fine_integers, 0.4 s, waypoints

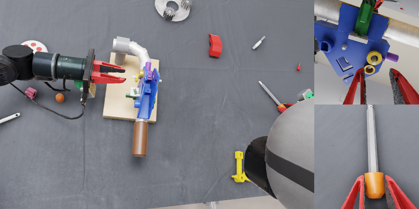R 360 -465 16, 57 31 -76, 49 -87 1, 20. L 416 137 160, -13 -99 3, 95 -13 -29, 27. Camera 153 198 700, 31 -25 -92, -10 -97 24
35965,-46475,1592,-27042,-7208,-10136,1983,41605,13737,16050,11458,13567,-15344,2689

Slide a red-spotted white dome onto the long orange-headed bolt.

35871,-46255,1592,-26951,-7241,-10062,0,41472,13723,20603,11467,13551,-15358,2666
